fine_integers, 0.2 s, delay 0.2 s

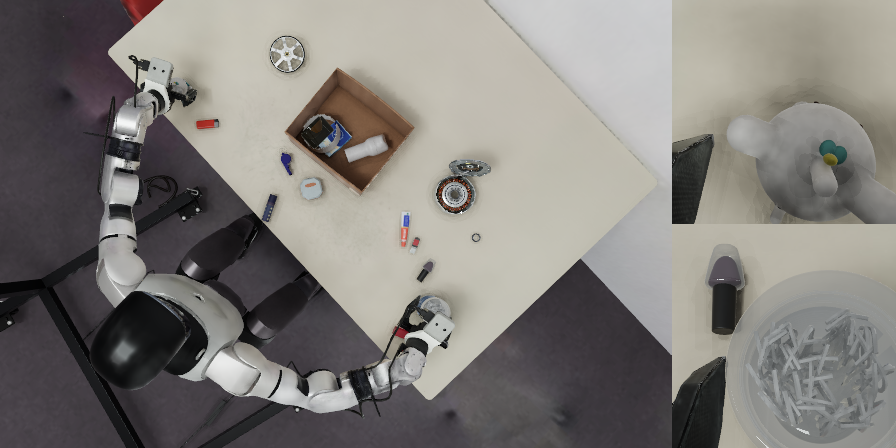R 313 -416 55, 80 3 -60, 3 -100 -2, 82. L 374 382 46, 59 17 -79, 29 -96 2, 82. Camera 295 -150 1186, 4 3 -100, 60 -80 0
31305,-41650,5493,-27849,-287,-13924,8236,37397,38195,4590,-28588,-4385,-9946,8211

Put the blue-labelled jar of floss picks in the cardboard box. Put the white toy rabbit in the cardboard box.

30980,-41900,4818,-28010,-261,-13725,8240,37364,38087,4215,-28588,-4244,-9793,8240
